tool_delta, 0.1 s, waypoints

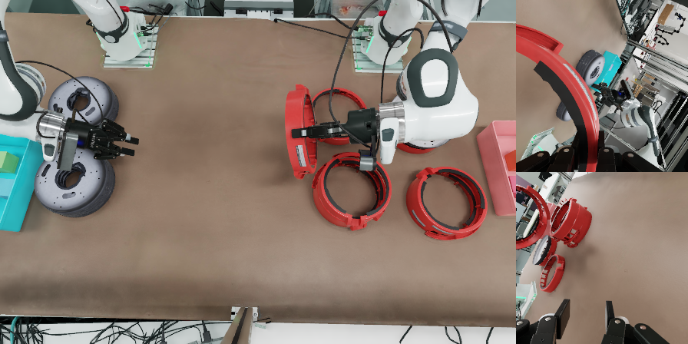R -364 833 365, 85 53 -3, -48 75 -46, 41. L 98 659 325, -94 33 5, -32 -82 -47, 19. Camera 1056, 0 95 33, 100 0 0

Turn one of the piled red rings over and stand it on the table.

R493435566524507534501 L479543562480490487481
